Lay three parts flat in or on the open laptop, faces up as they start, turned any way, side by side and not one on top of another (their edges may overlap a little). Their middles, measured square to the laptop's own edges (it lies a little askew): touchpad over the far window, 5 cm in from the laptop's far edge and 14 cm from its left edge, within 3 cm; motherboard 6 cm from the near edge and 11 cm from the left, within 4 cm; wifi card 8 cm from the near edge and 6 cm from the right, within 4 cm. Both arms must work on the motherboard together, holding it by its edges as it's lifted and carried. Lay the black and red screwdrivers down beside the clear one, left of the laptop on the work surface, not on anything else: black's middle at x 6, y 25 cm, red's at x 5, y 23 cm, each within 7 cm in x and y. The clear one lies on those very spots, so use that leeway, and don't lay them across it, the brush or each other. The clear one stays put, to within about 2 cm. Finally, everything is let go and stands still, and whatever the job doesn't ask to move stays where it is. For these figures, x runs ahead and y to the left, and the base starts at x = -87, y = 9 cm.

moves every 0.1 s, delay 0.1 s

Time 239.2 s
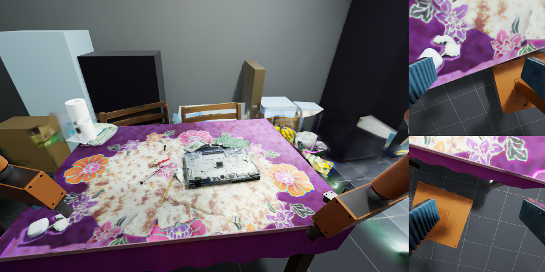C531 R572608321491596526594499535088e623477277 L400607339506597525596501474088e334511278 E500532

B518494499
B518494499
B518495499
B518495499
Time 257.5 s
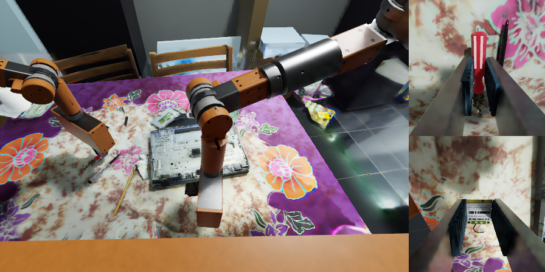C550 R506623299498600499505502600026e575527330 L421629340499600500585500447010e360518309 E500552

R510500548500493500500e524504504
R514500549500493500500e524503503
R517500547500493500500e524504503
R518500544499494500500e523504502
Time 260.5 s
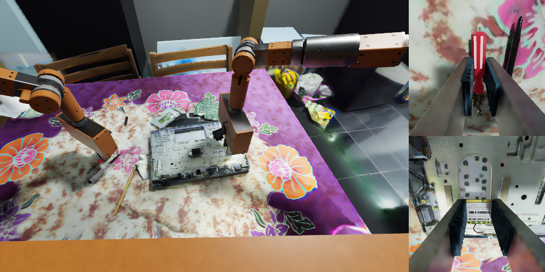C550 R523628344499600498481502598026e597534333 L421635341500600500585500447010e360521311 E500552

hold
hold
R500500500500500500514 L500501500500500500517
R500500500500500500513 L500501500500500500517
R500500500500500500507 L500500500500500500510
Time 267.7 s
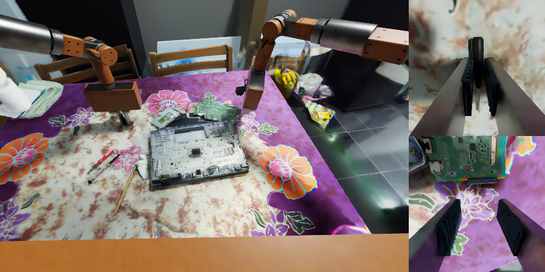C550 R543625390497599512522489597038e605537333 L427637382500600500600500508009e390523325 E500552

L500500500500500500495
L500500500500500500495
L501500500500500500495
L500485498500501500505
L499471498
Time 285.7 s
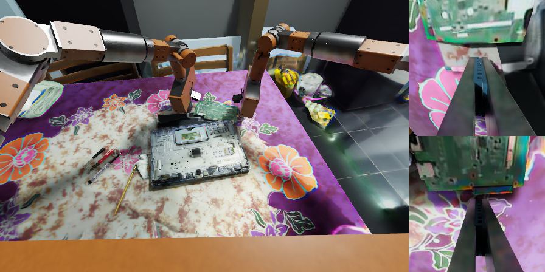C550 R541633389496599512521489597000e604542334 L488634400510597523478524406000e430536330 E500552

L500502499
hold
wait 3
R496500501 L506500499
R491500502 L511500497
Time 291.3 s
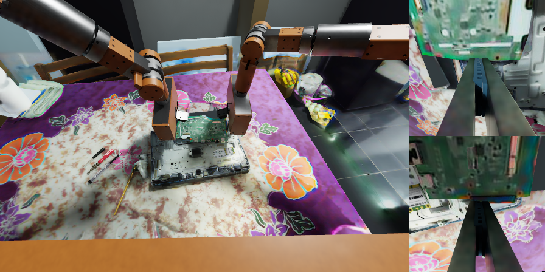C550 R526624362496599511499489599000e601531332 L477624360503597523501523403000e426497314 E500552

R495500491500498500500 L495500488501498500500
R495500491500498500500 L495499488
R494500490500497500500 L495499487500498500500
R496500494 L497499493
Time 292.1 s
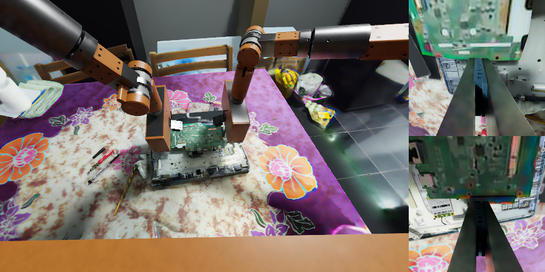C550 R522624354495599510494490599000e599530332 L473624350502597524506524403000e429491308 E500552

R495500491500498500500 L495499488501498500500
R494500491500497500500 L495499488500498500500
R494500490 L495499488500498500500
R494499490500498500500 L495500487500498500500
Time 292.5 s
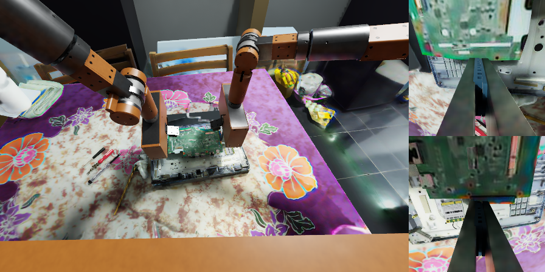C550 R520624350494599510490490599000e598530332 L471624345502597524509524403000e432487304 E500552

R497499494 L497499493
R497500495500499500500 L498499493500499500500
R495501492500498500500 L497500489500498500500
R494501490500497500500 L495501488
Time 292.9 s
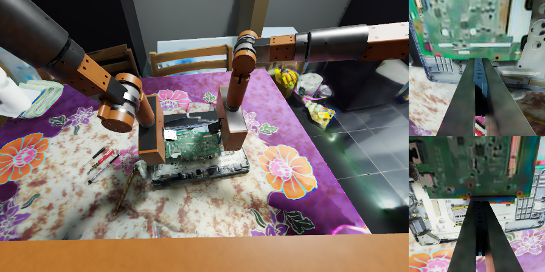C550 R518624347494599510488490599000e596529332 L470624341501597524512524404000e435484300 E500552

R494501490 L495501488501498500500
R494501491500498500500 L495500488
R494501491 L495500488500498501500
R495501491500498500500 L496500489
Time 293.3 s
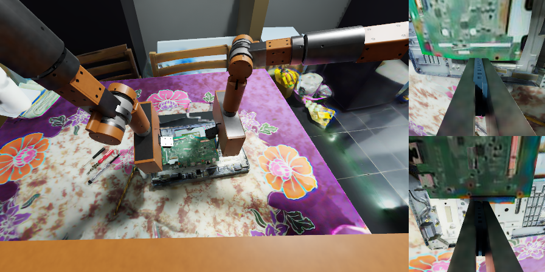C550 R516624343494599509485490598000e594529332 L468624335500597525515524404000e441482295 E500552

R495500492 L497501489500498500500
R496500494500498500500 L497500492
R497503495 L497502494
R497505496 L498505495
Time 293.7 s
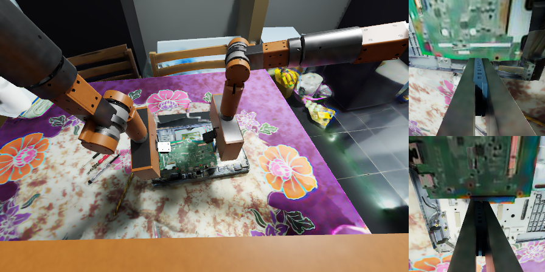C550 R514625340494599509482490598000e593529332 L466625331499597525517524405000e446480290 E500552

R497506496500499500500 L498506496500499500500
R498505496 L499505496
R499504498 L499503497
R499504499 L499503500
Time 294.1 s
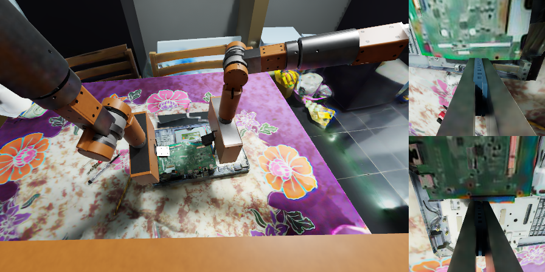C550 R513626339494599510481489598000e592529332 L465627329499597524518524405000e451481288 E500552

R499505499 L500505501
R500505500 L501505500e514505495
R500505500 L501504500
R500505500 L501504501
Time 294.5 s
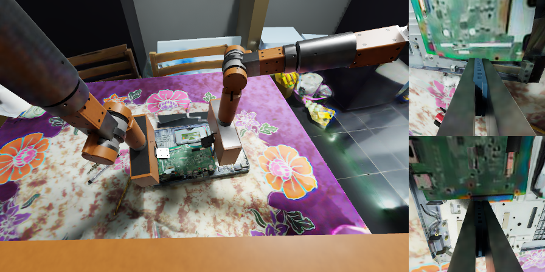C550 R513628339494599510481489598000e591530332 L465629329499597524519524405000e456482286 E500552

R500503500 L500503501
R502501500 L498501500
R504501501 L497500500
R504500501 L496500500
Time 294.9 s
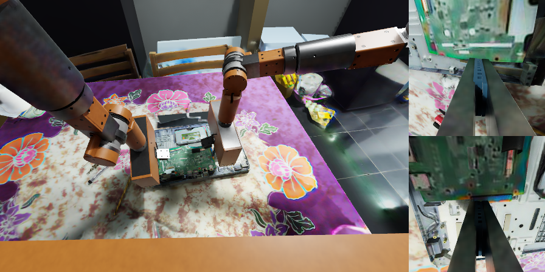C550 R513629339493599510481489598000e592531333 L465629329500597525519524405000e458483285 E500552

R505500501 L496500499
R505501501 L495500500
R505501501 L495500500
R505500501 L496499500
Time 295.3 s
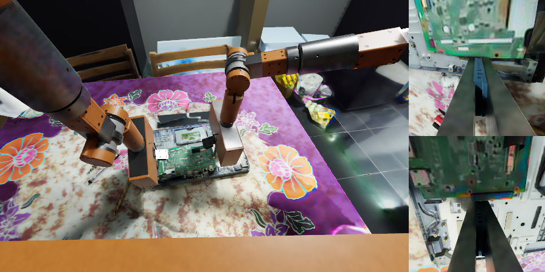C550 R514629339493599510481489598000e593531333 L464629329501597525518524405000e459483285 E500552

R503500501 L498500500
Le505501497
hold
hold
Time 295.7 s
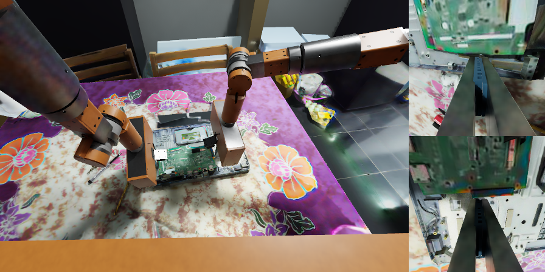C550 R515629339493599510482489598000e594531333 L464629328501597525518524405000e459483284 E500552

hold
hold
hold
R501494500500499500540 L499494500500499500540
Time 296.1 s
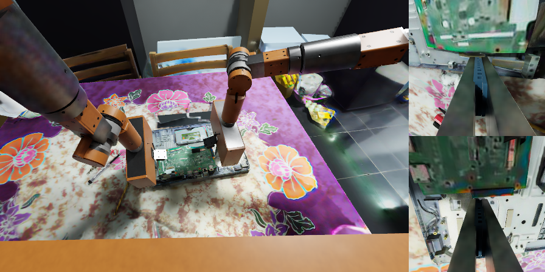C550 R515629339493599510482489598000e594531333 L464629328500597525518524405000e458483284 E500552

R502488500500500500540 L498488500500500500540
R502486501500500500540 L500485500500500499540
R501485501500500501540 L500485500500500500540
R501485501500500501540 L500486499500500500540
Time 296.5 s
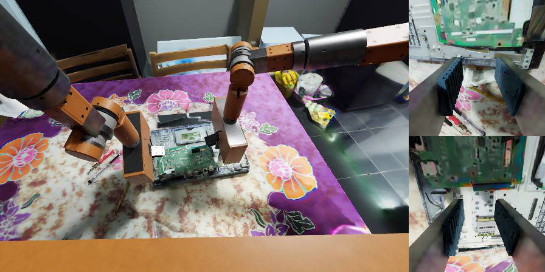C550 R516625339493599509481490598038e595529332 L462625329499597525518525405039e450479286 E500552

R502486501500500500540 L500486499500500499540e476491502
R502486500500500500531 L499486500500500499531
R502486501501500500519 L499486500500500499518
R501490501501500500507 L500490500500500499506
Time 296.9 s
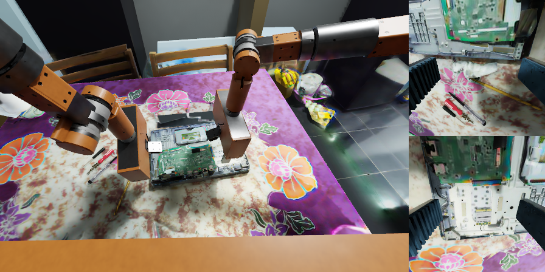C550 R516619339492599509481490598085e597526331 L462619328499597525518524405085e440476287 E500552

R500496500 L501496500
hold
hold
hold
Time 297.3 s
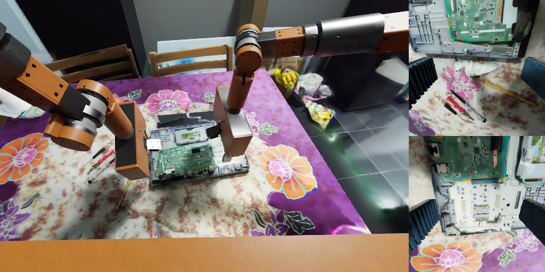C550 R517617339492599509481489598088e597524331 L462617328500597524518524405088e436475287 E500552

hold
hold
hold
hold
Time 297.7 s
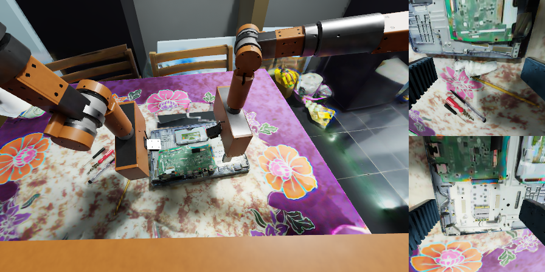C550 R517617339492599509481489598088e597524331 L462617328500597525518524405088e436475287 E500552

hold
hold
hold
hold
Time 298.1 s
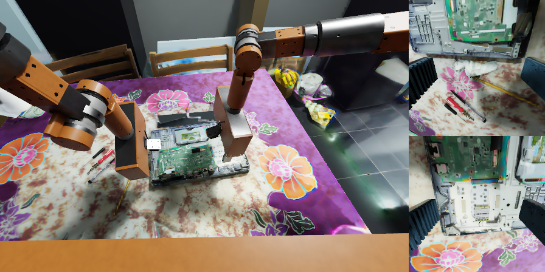C550 R517617339492599509481489598088e597524331 L462617328500597525518524405088e436475287 E500552

hold
hold
hold
hold
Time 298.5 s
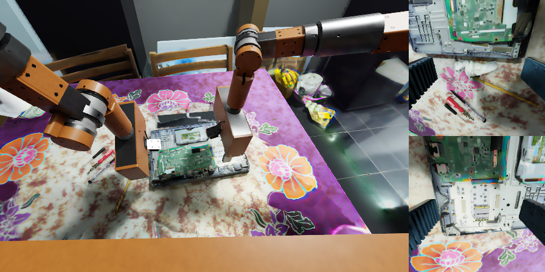C550 R517617339492599509481489598088e597524331 L462617328500597525518524405088e436475287 E500552

done
